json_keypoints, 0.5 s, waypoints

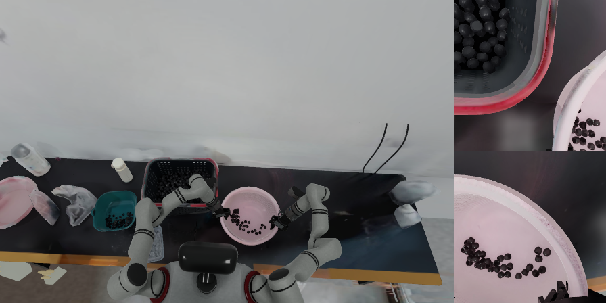R 294 -275 162, -19 43 -88, -45 -84 -31, 6. L 333 -42 164, -8 -33 -94, 14 -94 32, 6. Camera -106 -46 1434, 54 0 -84, 4 -100 2
{"right": {"points": [316.4, -326.7, 268.1, 299.4, -263.8, 166.5, 287.8, -285.5, 158.3]}, "left": {"points": [342.9, -2.2, 276.6, 335.3, -54.5, 168.1, 331.5, -30.2, 159.7]}}

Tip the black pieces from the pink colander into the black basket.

{"right": {"points": [327.0, -319.3, 301.6, 309.0, -260.1, 198.3, 300.7, -277.1, 191.9]}, "left": {"points": [345.2, 5.8, 309.6, 339.4, -44.1, 200.2, 336.0, -25.5, 193.7]}}
